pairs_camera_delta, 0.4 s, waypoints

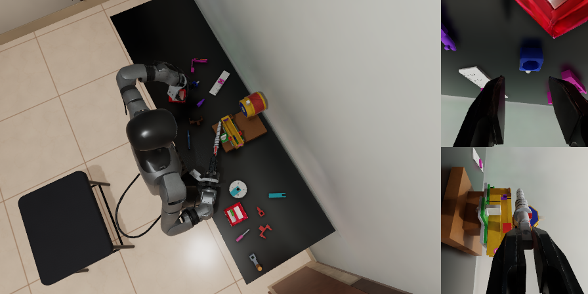R -25 42 1169, 15 -97 21, -5 -22 -98, 10. L -140 -298 1336, 37 -5 93, -67 -70 23, 40. Camera 1257, 0 -28 -96

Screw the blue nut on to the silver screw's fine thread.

R: position x=+0 y=+0 z=-1 rotation rx=-1.4 ry=+8.1 rz=-5.2 grip=-10 | L: position x=-4 y=-6 z=+5 rotation rx=+1.6 ry=-0.5 rz=+0.2
